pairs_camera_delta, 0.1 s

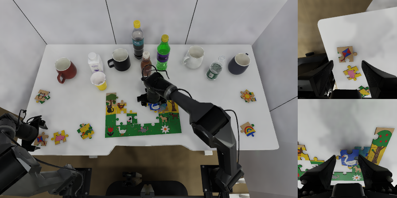R 20 21 880, 0 39 92, 99 -11 5, 63. L -479 171 808, -1 40 92, 15 -91 40, 80. Camera 850, 0 -40 -92

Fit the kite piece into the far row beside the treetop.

R: position x=-6 y=+4 z=+9 rotation rx=-0.5 ry=+1.9 rz=+3.0 grip=-6 | L: position x=-10 y=+5 z=+8 rotation rx=+0.0 ry=-1.2 rz=-2.8 grip=+1
